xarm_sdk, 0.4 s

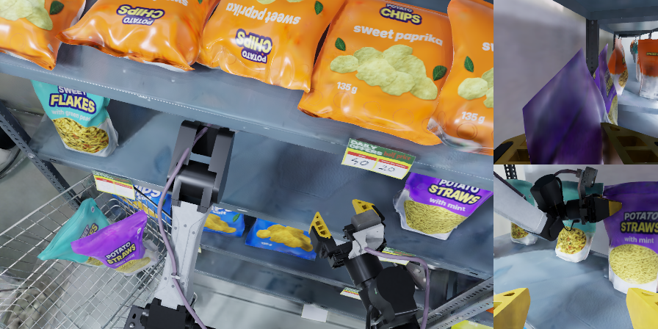R 264 -38 218, 82 58 -2, 58 -82 0, 68. L 573 55 225, 32 -94 16, -95 -32 0, 24. Camera -92 34 1059, 43 12 -89, 27 -96 0
right.set_servo_cartesian([263.5, -38.2, 218.5, 170.6, -88.6, 44.7])
right.set_gripper_position(610)
left.set_servo_cartesian([573.3, 55.4, 225.1, -1.1, -80.8, 109.7])
left.set_gripper_position(221)

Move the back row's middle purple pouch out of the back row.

right.set_servo_cartesian([263.6, -38.2, 218.6, 170.5, -88.7, 44.8])
right.set_gripper_position(603)
left.set_servo_cartesian([566.7, 56.0, 242.2, -18.4, -79.9, 126.9])
left.set_gripper_position(0)
